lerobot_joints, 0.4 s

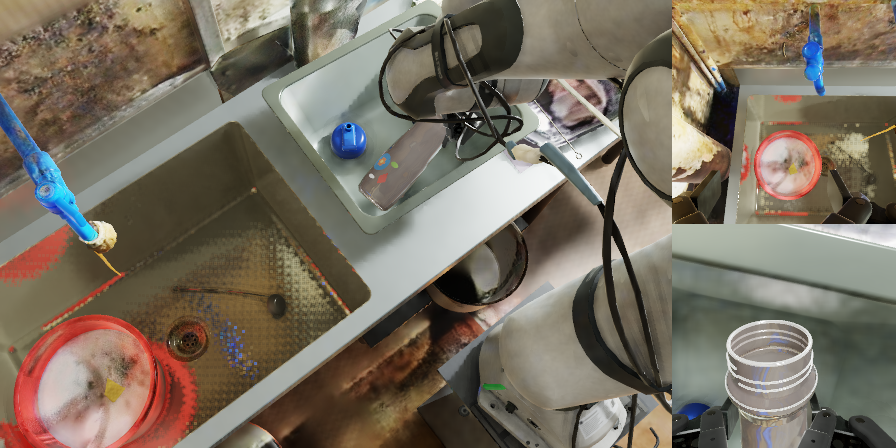R joints -18 -2 -1 -157 9 152 54, 369 -385 83, -2 8 -100, -99 -15 1, 58. L joints 9 -64 3 -162 -3 128 10, 353 323 397, 50 1 -87, 1 -100 0, 89. Camera 83 25 947, 27 -21 -94, -60 -80 0
{"right_j1.pos": -17.6, "right_j2.pos": -1.8, "right_j3.pos": -1.2, "right_j4.pos": -156.6, "right_j5.pos": 9.0, "right_j6.pos": 152.0, "right_j7.pos": 54.1, "right_grip.pos": 65, "left_j1.pos": 8.6, "left_j2.pos": -63.9, "left_j3.pos": 2.8, "left_j4.pos": -162.3, "left_j5.pos": -2.8, "left_j6.pos": 128.0, "left_j7.pos": 10.4, "left_grip.pos": 100}

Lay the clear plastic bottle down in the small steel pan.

{"right_j1.pos": -17.2, "right_j2.pos": 2.6, "right_j3.pos": -1.1, "right_j4.pos": -156.5, "right_j5.pos": 11.5, "right_j6.pos": 156.4, "right_j7.pos": 51.8, "right_grip.pos": 20, "left_j1.pos": 8.6, "left_j2.pos": -63.9, "left_j3.pos": 2.8, "left_j4.pos": -162.3, "left_j5.pos": -2.8, "left_j6.pos": 128.0, "left_j7.pos": 10.4, "left_grip.pos": 100}
